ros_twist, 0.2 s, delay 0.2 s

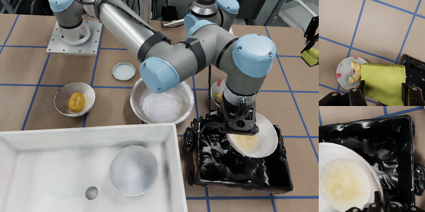R 613 268 220, 7 17 -98, -15 -97 -17, 8. L 436 507 366, 0 0 -100, 94 35 0, 48. Camera 870 18 798, -50 6 -86, 1 100 6

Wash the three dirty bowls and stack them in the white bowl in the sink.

right_twist: {linear: {x: 0.034, y: 0.004, z: 0.028}, angular: {x: -0.34, y: -0.48, z: 0.30}}
right_gripper: {position: 0.000}
left_twist: {linear: {x: 0.000, y: 0.000, z: 0.000}, angular: {x: 0.00, y: 0.00, z: 0.00}}
left_gripper: {position: 0.007}
